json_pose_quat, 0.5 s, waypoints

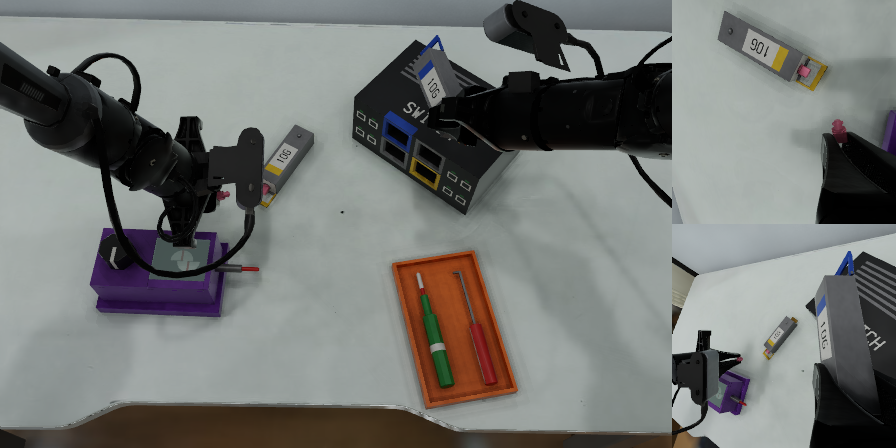R 406 -124 191, 50 56 -66, 24 -82 -52, 24. L 394 144 58, 33 -14 -93, -94 2 -33, 10. Camera 1 0 707, 48 -1 -88, 0 -100 1
{"right": {"position": [0.406, -0.124, 0.191], "rotation": [0.297, -0.910, -0.038, -0.287], "gripper": 0.024}, "left": {"position": [0.394, 0.144, 0.058], "rotation": [0.072, -0.681, 0.710, -0.166], "gripper": 0.010}}

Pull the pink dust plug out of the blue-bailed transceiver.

{"right": {"position": [0.407, -0.127, 0.189], "rotation": [0.288, -0.913, -0.036, -0.287], "gripper": 0.000}, "left": {"position": [0.442, 0.159, 0.044], "rotation": [0.022, -0.819, 0.570, -0.065], "gripper": 0.000}}
